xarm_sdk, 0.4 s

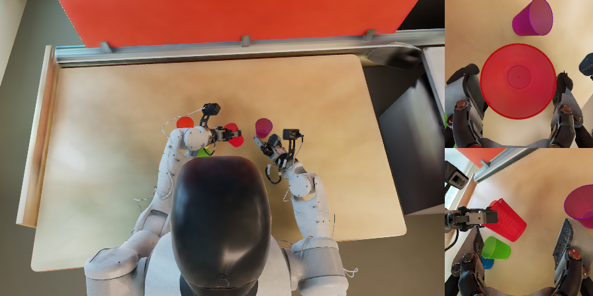R 474 -198 195, 85 49 -21, 26 -73 -63, 88. L 518 -77 156, 35 -67 -66, -30 -75 59, 80. Camera 6 -10 1323, 36 -2 -93, -6 -100 0
right.set_servo_cartesian([474.1, -197.8, 195.5, -108.4, -48.3, -46.2])
right.set_gripper_position(625)
left.set_servo_cartesian([517.8, -77.3, 156.1, 137.9, -27.4, 0.5])
left.set_gripper_position(564)

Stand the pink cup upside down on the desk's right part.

right.set_servo_cartesian([477.0, -174.8, 191.8, -91.6, -35.7, -59.3])
right.set_gripper_position(620)
left.set_servo_cartesian([513.2, -76.9, 171.5, 125.4, -15.2, 12.0])
left.set_gripper_position(491)
